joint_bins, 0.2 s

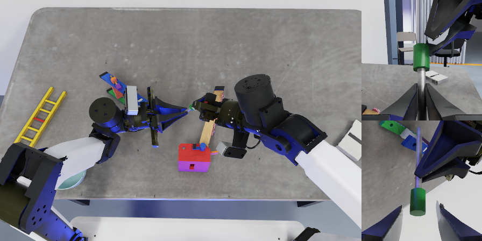R joints 39 79 74 -32 -10 -133, 311 -28 266, 49 61 -62, -11 75 65, 32. L joints -22 99 41 68 60 -7, 317 16 222, 15 -99 7, -99 -15 1, 7. Camera 13 15 839, 41 1 -91, 2 -100 0

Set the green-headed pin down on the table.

129 131 128 132 128 128 92 128 128 128 128 128 128 0
